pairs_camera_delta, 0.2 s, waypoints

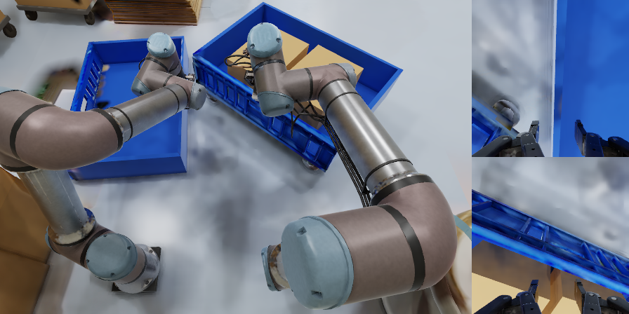R 106 -221 924, 14 11 98, -96 -24 17, 48. L -223 -274 1138, -1 17 98, -100 7 -2, 48. Camera 1012, -2 -49 -87

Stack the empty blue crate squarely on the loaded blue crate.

R: grip=-1 | L: position x=-3 y=-5 z=+2 rotation rx=-0.1 ry=+0.0 rz=+0.0 grip=-1
